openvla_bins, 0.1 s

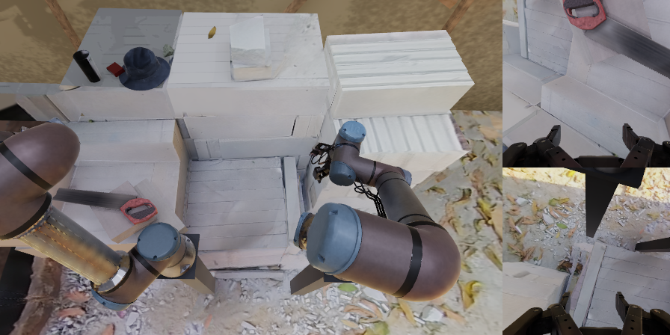R 304 43 1085, -2 49 87, -97 21 -14, 66. L -722 -80 1081, 28 -1 96, -86 45 25, 87. Camera 1537, 2 -49 -87

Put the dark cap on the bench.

128 128 128 128 128 128 193 137 97 137 124 119 134 254
